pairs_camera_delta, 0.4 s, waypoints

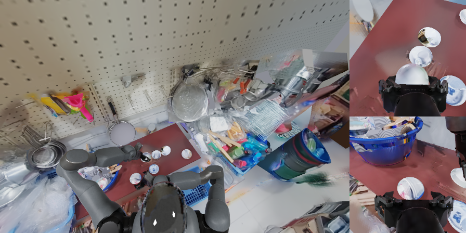R -277 474 1170, -65 19 74, 47 -66 59, 102. L -238 341 1302, 26 33 91, 78 48 -40, 88. Camera 1245, 2 -66 -75

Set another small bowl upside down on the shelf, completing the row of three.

R: position x=-5 y=+1 z=+3 rotation rx=+0.0 ry=-0.1 rz=+0.1 grip=-1 | L: position x=-2 y=+2 z=+6 rotation rx=+0.1 ry=-0.2 rz=-0.1 grip=-16
